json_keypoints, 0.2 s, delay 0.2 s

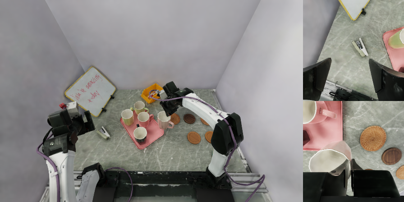R 348 -83 159, 34 29 -90, 65 -76 0, 6. L 209 385 244, 77 28 -58, 35 -94 0, 87. Camera -120 8 816, 66 2 -75, 1 -100 -1
{"right": {"points": [307.7, -117.6, 266.7, 339.7, -73.5, 159.0, 356.3, -93.0, 159.0]}, "left": {"points": [117.2, 351.1, 313.7, 227.4, 335.1, 244.2, 190.6, 435.1, 244.4]}}

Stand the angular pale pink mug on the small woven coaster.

{"right": {"points": [318.5, -171.6, 277.4, 358.4, -130.2, 171.6, 370.0, -146.5, 171.5]}, "left": {"points": [117.3, 351.1, 313.8, 227.5, 335.1, 244.2, 190.5, 435.1, 244.4]}}
